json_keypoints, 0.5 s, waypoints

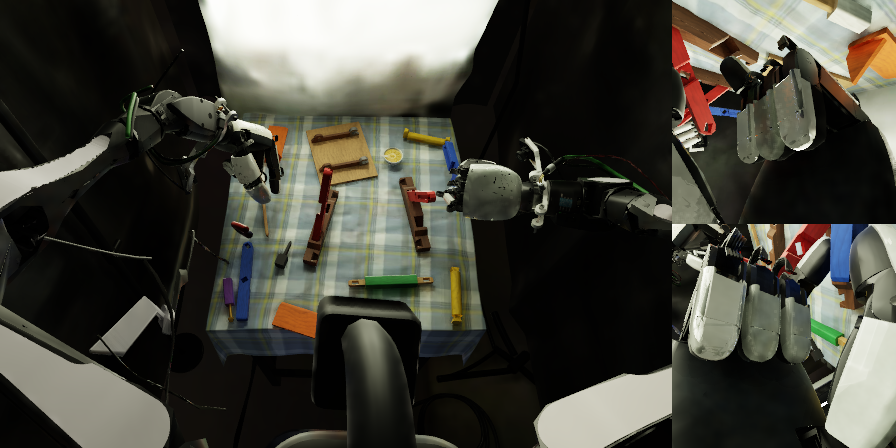R 455 -202 85, 15 24 -96, 1 -97 -24, 13, tips 45 91 65, 46 52 71, 24 75 6, 38 73 -9, 50 73 -26. L 437 157 91, -49 -78 -40, 81 -23 -54, 31, tips 38 -100 72, 39 -43 75, 23 -73 11, 38 -73 -4, 48 -73 -18. Camera -12 25 755, 50 1 -86, 3 -100 1
{"right": {"points": [437.5, -229.8, 200.7, 454.8, -185.4, 89.3, 455.1, -217.6, 81.5], "thumb": [44.9, 91.2, 65.0], "index": [45.5, 52.0, 70.5], "middle": [23.9, 75.5, 5.6], "ring": [38.2, 72.9, -8.8], "little": [49.6, 72.7, -26.0]}, "left": {"points": [495.5, 250.4, 139.2, 457.1, 151.5, 77.6, 416.1, 163.2, 105.4], "thumb": [38.0, -100.3, 72.1], "index": [38.8, -43.2, 74.8], "middle": [23.0, -72.7, 11.3], "ring": [38.2, -72.6, -3.5], "little": [47.6, -73.1, -18.3]}}

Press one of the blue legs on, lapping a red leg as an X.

{"right": {"points": [444.1, -245.9, 258.0, 444.5, -162.6, 171.0, 438.5, -177.5, 159.1], "thumb": [44.9, 91.3, 65.0]}, "left": {"points": [458.1, 283.0, 189.7, 467.8, 170.1, 141.0, 414.4, 171.5, 160.2], "thumb": [38.1, -99.5, 72.0], "index": [38.8, -44.0, 74.5]}}
